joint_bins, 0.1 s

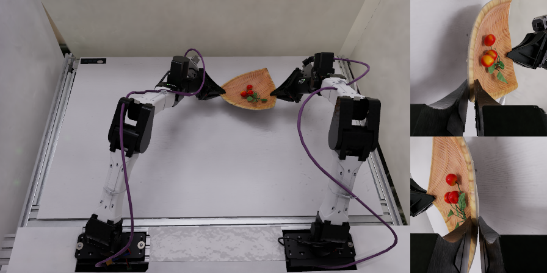R joints -6 129 96 -21 -40 37, 522 -227 80, 51 59 -62, -23 -60 -76, 9. L joints -21 146 110 6 40 -58, 542 -31 70, 41 -83 -39, -2 -43 90, 9. Camera -183 24 963, 51 0 -86, 0 -100 -1

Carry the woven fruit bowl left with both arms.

133 126 125 130 129 130 0 131 119 112 134 129 129 0
